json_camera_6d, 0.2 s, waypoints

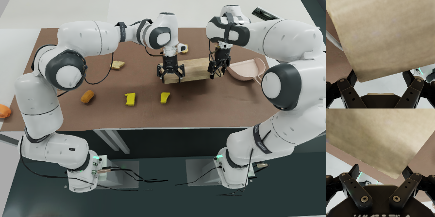R 300 -177 979, -1 80 60, 81 -35 47, 88. L 46 -141 971, 8 78 63, 98 5 -19, 88. Camera 920, 2 -43 -90
{"right": {"position": [0.300, -0.177, 0.979], "rotation": [-0.591, -0.489, 0.642, 0.807, -0.352, 0.475], "gripper": 0.088}, "left": {"position": [0.046, -0.141, 0.971], "rotation": [0.177, -0.629, 0.757, 0.981, 0.048, -0.189], "gripper": 0.088}}

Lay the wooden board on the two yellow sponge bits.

{"right": {"position": [0.256, -0.162, 0.965], "rotation": [-0.588, -0.498, 0.638, 0.808, -0.329, 0.488], "gripper": 0.087}, "left": {"position": [0.068, -0.127, 0.944], "rotation": [0.231, -0.652, 0.723, 0.955, 0.009, -0.297], "gripper": 0.088}}
